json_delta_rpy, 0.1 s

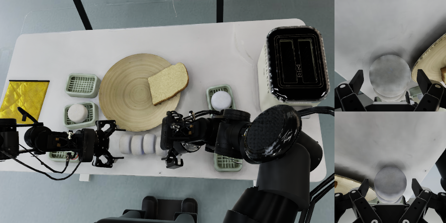R 308 -65 37, 3 58 -81, -100 5 0, 87. L 314 76 36, 14 -58 -80, 97 -6 21, 87. Camera 146 -202 863, 32 15 -94, 3 -99 -15

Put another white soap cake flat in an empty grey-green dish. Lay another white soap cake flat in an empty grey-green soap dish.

{"right": {"position": {"x": 0.4, "y": -0.2, "z": 0.5}}, "left": {"position": {"x": 0.4, "y": 0.2, "z": 0.3}, "grip": 1.00}}
